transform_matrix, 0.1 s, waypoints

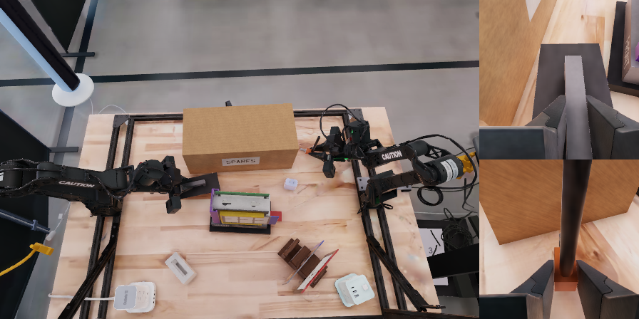R 186 -271 38, 27 83 -49, 95 -31 0, 16. L 58 172 71, 16 -80 -58, -98 -20 1, 14. Camera -291 9 1034, 41 -1 -91, -3 -100 -1
right matrix: 0.154 0.950 0.273 0.186 0.469 -0.314 0.826 -0.271 0.870 0.001 -0.494 0.038; gripper: 0.016
left matrix: 0.121 -0.980 0.157 0.058 -0.567 -0.198 -0.799 0.172 0.815 0.007 -0.580 0.071; gripper: 0.014

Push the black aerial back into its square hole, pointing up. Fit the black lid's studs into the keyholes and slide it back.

right matrix: 0.163 0.948 0.272 0.165 0.465 -0.317 0.827 -0.274 0.870 -0.008 -0.493 0.058; gripper: 0.000
left matrix: 0.117 -0.981 0.155 0.056 -0.561 -0.194 -0.805 0.171 0.820 0.007 -0.573 0.101; gripper: 0.000
